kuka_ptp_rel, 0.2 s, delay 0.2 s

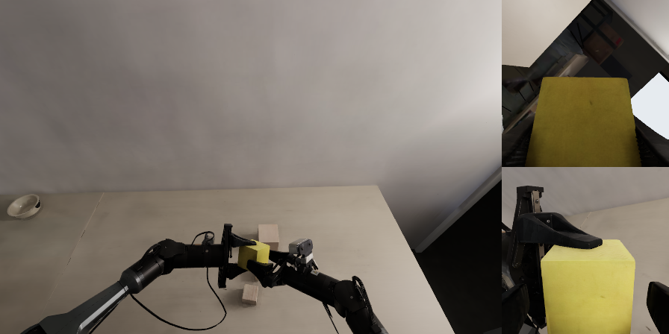R joints 20 56 -38 81 39 -52, 232 -88 325, 52 81 -27, 55 -56 -62, 92. L joints -37 87 -60 -88 45 -28, 251 -55 315, 15 -94 -30, 70 -12 70, 60. Camera -42 -63 950, 70 0 -71, -1 -100 -1

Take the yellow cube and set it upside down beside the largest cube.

R: PTP_REL {A1 -2.95, A2 -0.04, A3 -2.24, A4 -6.68, A5 6.38, A6 7.61}
R: GRIP(92.9)
L: PTP_REL {A1 1.62, A2 3.32, A3 -1.58, A4 0.50, A5 2.52, A6 9.31}
L: GRIP(19.1)
